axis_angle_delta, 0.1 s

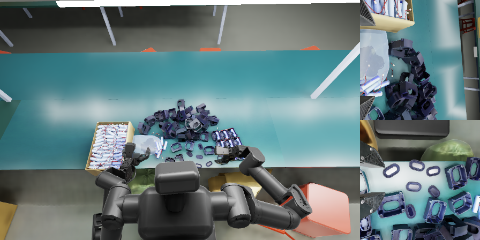R 348 -251 126, 18 40 -90, 98 -6 17, 44. L 381 229 230, 82 -10 -56, -15 -99 -3, 108. Camera -93 -23 1317, 52 0 -86, -1 -100 -1

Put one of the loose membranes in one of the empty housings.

right position: -0.2 0.9 -1.4; rotation: -0.48 0.18 0.86 9.3; gripper: 4.3
